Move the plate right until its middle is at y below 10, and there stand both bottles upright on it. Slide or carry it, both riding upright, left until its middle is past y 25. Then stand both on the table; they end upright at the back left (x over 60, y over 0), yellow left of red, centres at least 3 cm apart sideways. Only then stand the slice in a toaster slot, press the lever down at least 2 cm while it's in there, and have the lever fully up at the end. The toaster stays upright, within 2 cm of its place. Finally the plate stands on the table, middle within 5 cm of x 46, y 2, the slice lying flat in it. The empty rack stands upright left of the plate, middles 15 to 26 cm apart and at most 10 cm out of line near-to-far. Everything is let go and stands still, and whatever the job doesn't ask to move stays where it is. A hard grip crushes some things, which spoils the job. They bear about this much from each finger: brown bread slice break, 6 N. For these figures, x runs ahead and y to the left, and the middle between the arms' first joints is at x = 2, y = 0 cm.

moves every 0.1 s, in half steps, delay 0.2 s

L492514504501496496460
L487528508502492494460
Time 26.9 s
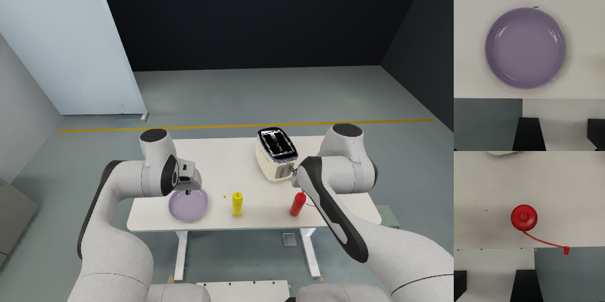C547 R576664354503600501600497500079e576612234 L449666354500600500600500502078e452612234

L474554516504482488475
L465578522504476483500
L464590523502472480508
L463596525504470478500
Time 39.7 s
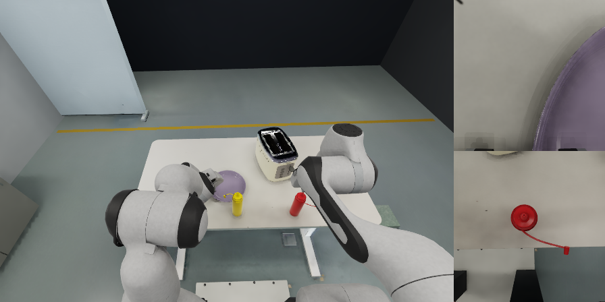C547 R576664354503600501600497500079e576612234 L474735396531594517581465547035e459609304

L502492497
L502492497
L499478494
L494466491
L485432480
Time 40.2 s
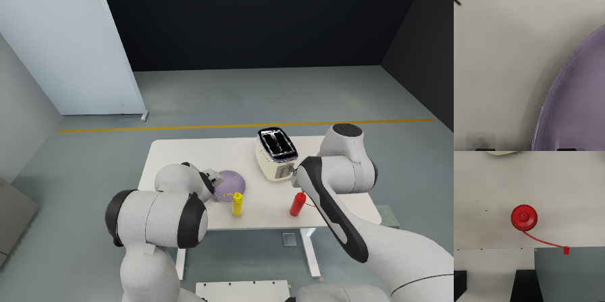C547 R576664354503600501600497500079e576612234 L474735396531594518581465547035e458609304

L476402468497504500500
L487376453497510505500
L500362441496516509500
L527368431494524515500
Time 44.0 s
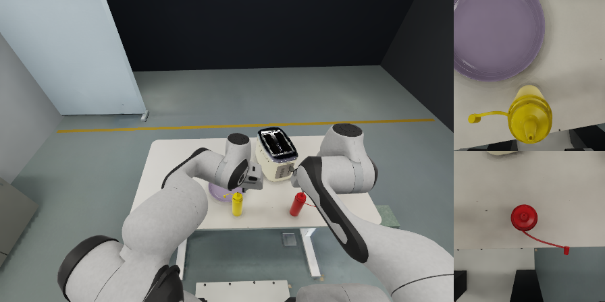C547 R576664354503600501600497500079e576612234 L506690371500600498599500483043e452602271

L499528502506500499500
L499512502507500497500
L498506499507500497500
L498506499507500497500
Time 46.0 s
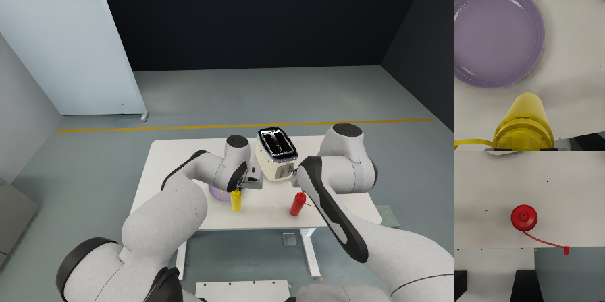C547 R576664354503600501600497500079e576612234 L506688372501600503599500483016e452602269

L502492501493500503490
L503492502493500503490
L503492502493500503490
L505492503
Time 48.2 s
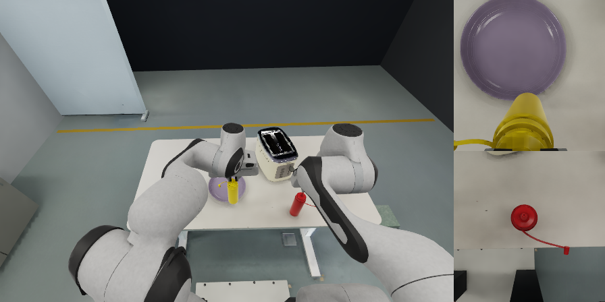C547 R576664354503600501600497500079e576612234 L502686383500600500600500506016e455603277

L485508568502470501490
L485520558502476501490
L489530546502482501490
L490534537502486501490
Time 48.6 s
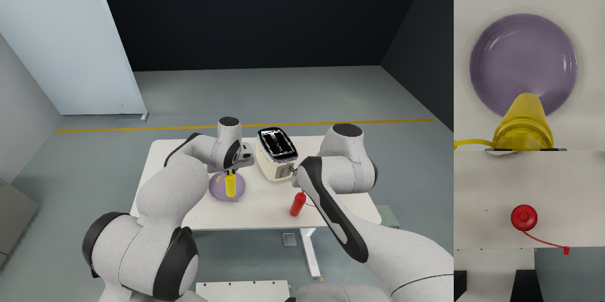C547 R576664354503600501600497500079e576612234 L500687392501600499597499522016e457603285

L493534534503490502490
L494528533504492501490
L496524526506496502490
L496522522507498500490
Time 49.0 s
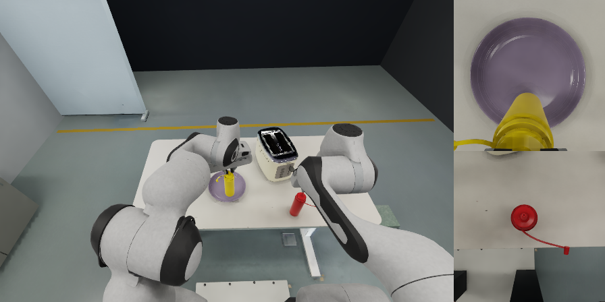C547 R576664354503600501600497500079e576612234 L498692396500600497595501530016e458605291

L497522518507498500490
L497522515506500499490
L496522512506500499490
L495518511507500500490
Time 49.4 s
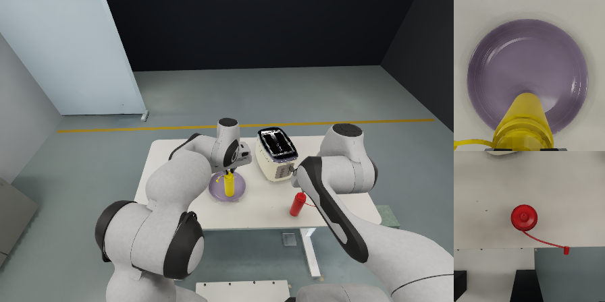C547 R576664354503600501600497500079e576612234 L498695398500600497595501531016e458605293

L496512509507500500490
L494508508507500500490
L494506508507500500490
L494506508507500500490
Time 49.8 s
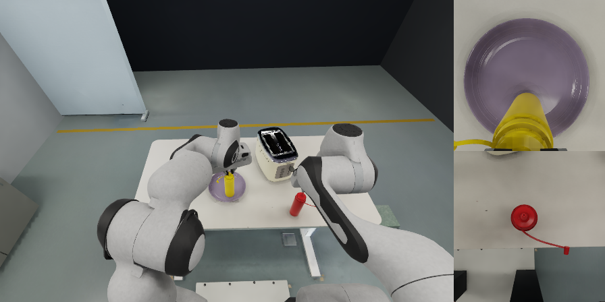C547 R576664354503600501600497500079e576612234 L499696398500600497595501531016e459605294

L494506508507500500490
L495508504
L497506500
L500504497
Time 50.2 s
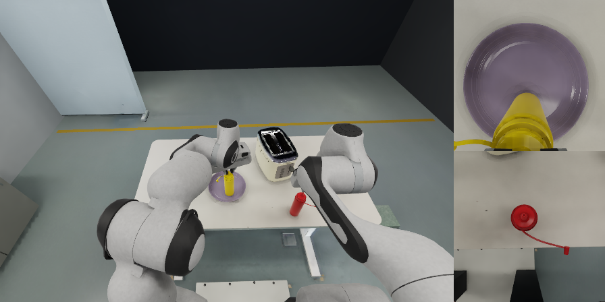C547 R576664354503600501600497500079e576612234 L498696399500600499595500532016e459605294

hold
L502498497
L502498497
hold
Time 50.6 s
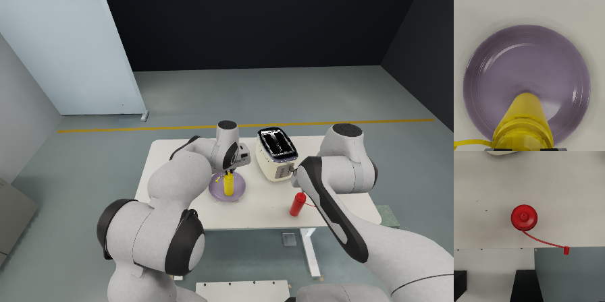C547 R576664354503600501600497500079e576612234 L498697400500600500595500532016e459605294

hold
L498498499
L498498499
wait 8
R500508507500502500465 L498500499500500500529
R498516513500502500465 L500500500500500500529
R497540532499506502482 L500484500500500500526
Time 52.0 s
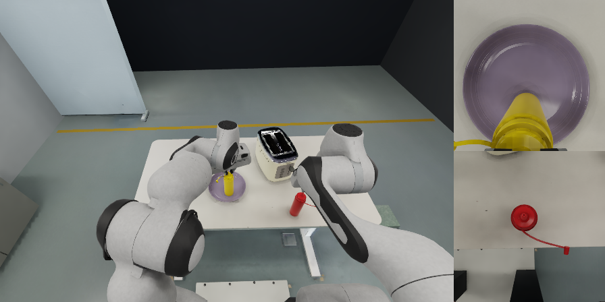C547 R576664354503600501600497500063e576612234 L498697399500600500595500532018e459605293

R494560550500510503500 L500470500
R496556544500510503507 L500472500
R495560545499510504500 L484454501498502499500
R493560547499512504500 L467438501497504498500
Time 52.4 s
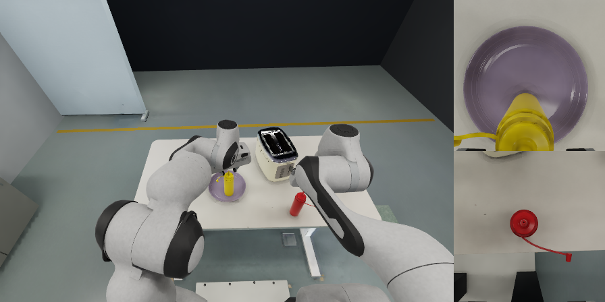C547 R576668358503600501600497498044e576610237 L498695399500600501595499532044e458605292

R491552543501512506500 L463436503495504497500
R493544537501510506500 L441450507495508494500
R495534528502508504500 L426472511495512489500
R496526522502508504500 L416490511495514487500
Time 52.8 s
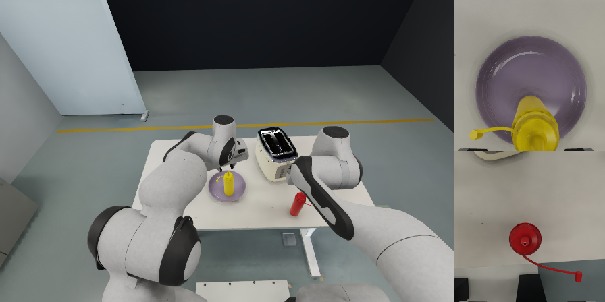C547 R576676364502600500600498495044e576607245 L494688400501600503595498532044e457604289

R497518515502506504500 L410502509493514485492
R496510509503506502500 L409508506494514484492
R497506508503504502500 L413508504496514482500
R497504508503504502500 L416508504497516483500
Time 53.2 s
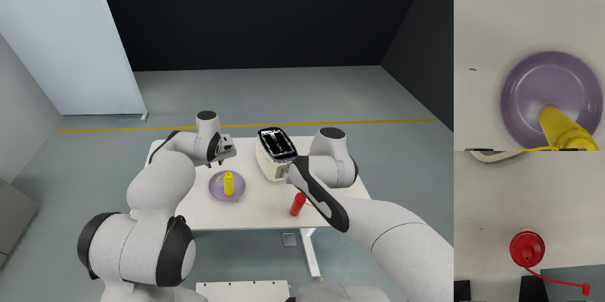C547 R575679366501600499600499494044e576606248 L478686402505600503596495527032e454604287

R497504505 L415506505498516482500
R497504505 L418506508500516483500
R497504505 L418506508500514483500
R498506503 L417508509501514481500
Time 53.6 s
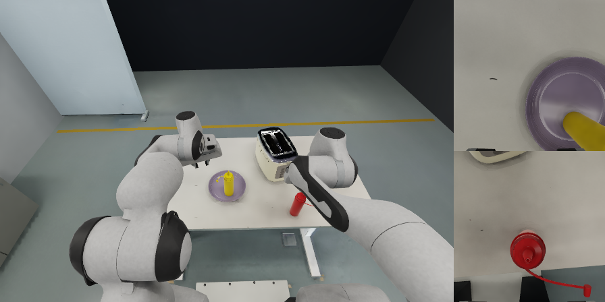C547 R575679367500600500600500493044e576606249 L464687404511599502597489522035e451604287

R499506502 L419508511500516480500
R498504499 L446508510499512484500
L453510511498512486500
L462510512497512488500
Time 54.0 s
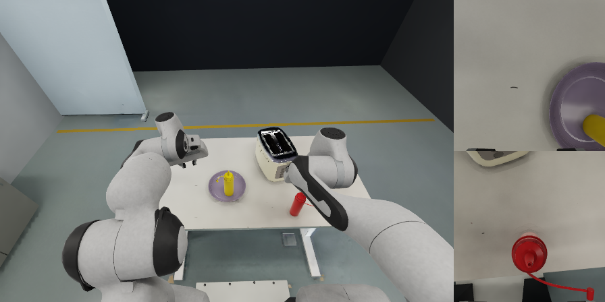C547 R575680367500600500600500492044e575606249 L452688404516599503597484518035e450604287

L462510515497512488500
L461508516497512488500
L467504518497510488500
L474502519497510488500
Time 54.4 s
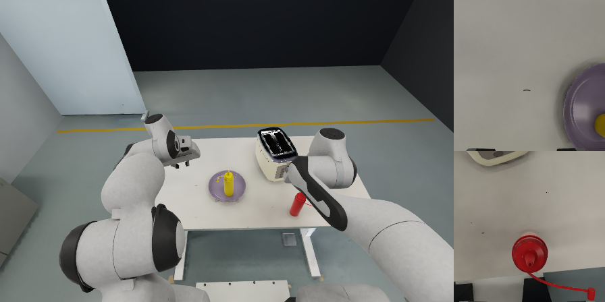C547 R575680367500600500600500492044e575606249 L444689404518598504597481515035e448604288

L480502520495508489500
L483502520495508489500
L486502520495508489500
L484502518495508489500
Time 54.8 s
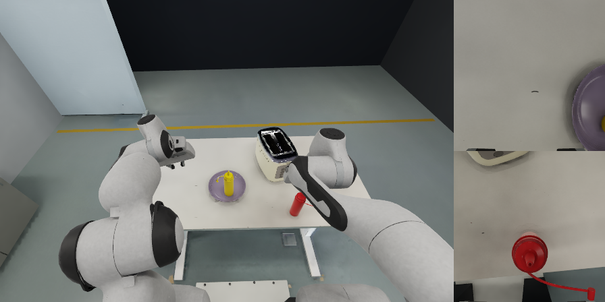C547 R575680367500600500600500492044e575606249 L440689404520598503597479513035e448604289

L484502518497508490500
L489500519497508490500
L496500517497506490500
L500500517497506490500
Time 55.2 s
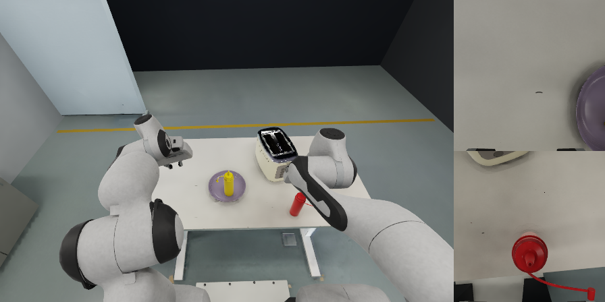C547 R575680367500600500600500492044e575606249 L437690405521598503597478512035e447604290

L501500516497506490500
L501500516496506492500
L501500516496506492500
L500500514497506493500
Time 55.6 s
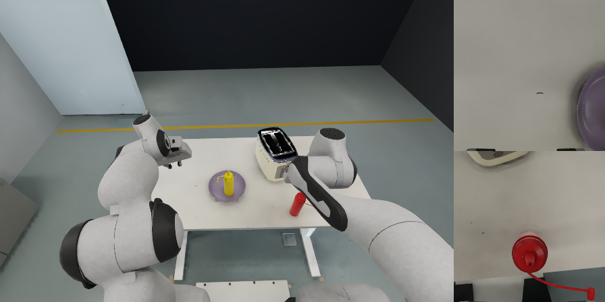C547 R575680367500600500600500492044e575606249 L437690405522597503597477512035e447604291

L499502512
L500502507
hold
hold
